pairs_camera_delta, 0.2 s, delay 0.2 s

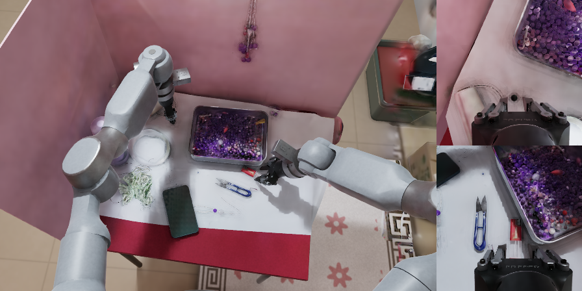R 131 93 1211, -41 20 89, 46 -80 38, 39. L -158 -91 1293, 5 41 91, 29 87 -40, 28. Camera 1151, 2 -42 -91

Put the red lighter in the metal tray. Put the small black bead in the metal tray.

R: position x=-4 y=+3 z=+6 rotation rx=-0.2 ry=+0.0 rz=+0.0 grip=-2 | L: position x=+1 y=+1 z=+5 rotation rx=+0.2 ry=+0.0 rz=+0.1 grip=-1
